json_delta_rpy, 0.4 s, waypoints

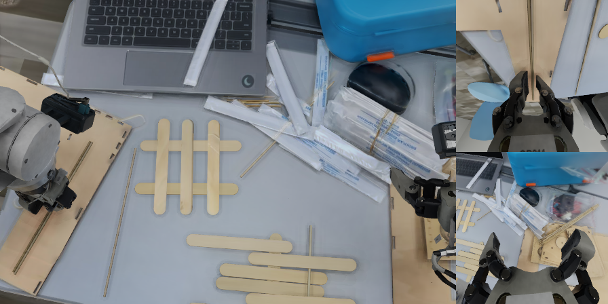R 454 -235 144, 81 13 -58, 16 -99 0, 126. L 436 282 18, 0 0 -100, -42 -91 0, 14. Camera 116 29 1023, 37 1 -93, 2 -100 0

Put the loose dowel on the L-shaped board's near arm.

{"left": {"position": {"x": -1.1, "y": -0.2, "z": 3.4}, "rotation": {"roll": 0.1, "pitch": 0.0, "yaw": -0.1}, "grip": 0.10}}
